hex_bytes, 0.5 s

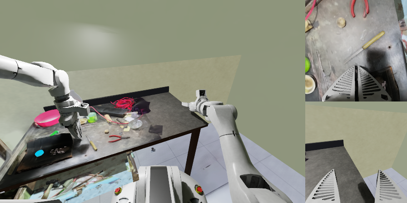R 270 433 753, 2 42 91, 100 -1 -2, 119. L -415 494 507, -1 100 2, 9 2 -100, 5. Base. Camera 527, -1 48 88, 100 1 0

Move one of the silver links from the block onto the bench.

8008008008008008000217F47CF8A98007F6806FFF800800800
